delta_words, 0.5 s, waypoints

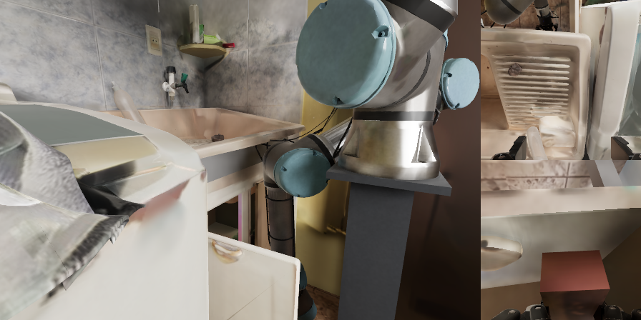R -105 562 656, -83 43 34, -44 -15 -88, 45. L -92 -304 556, -38 89 24, -53 0 -85, 88. Camera 660, 0 20 98, 100 0 0

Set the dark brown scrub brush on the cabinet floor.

R left 32 down 28 away 7 tipaway 1 cw 2 tipright 4 close 40
